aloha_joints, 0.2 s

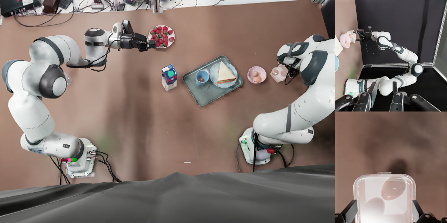R joints -17 12 -12 -142 6 154 27, 411 -761 58, -1 1 -100, -88 -47 0, 88. L joints -15 25 -9 -112 -97 93 47, 482 46 342, -24 -96 10, 2 9 100, 30. Camera -143 3 1304, 26 -1 -97, -6 -100 -1
[-0.254, 0.431, -0.152, -1.957, -1.685, 1.631, 0.815, 0.34, -0.302, 0.208, -0.218, -2.482, 0.100, 2.682, 0.464, 1.00]

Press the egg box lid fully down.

[-0.254, 0.431, -0.152, -1.957, -1.685, 1.631, 0.815, 0.34, -0.303, 0.205, -0.218, -2.483, 0.101, 2.683, 0.462, 1.00]
